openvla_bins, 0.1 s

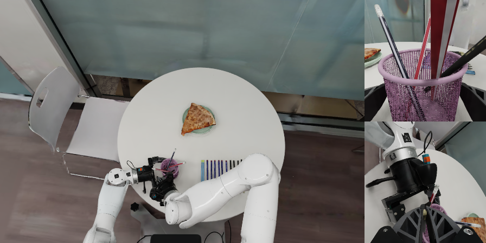R -104 256 1147, -39 -27 88, 25 -95 -18, 6. L -64 238 1278, 96 -14 23, 23 86 -45, 86. Camera 1296, -2 -46 -89

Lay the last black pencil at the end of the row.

124 126 113 128 128 129 0 128 128 128 128 128 128 107
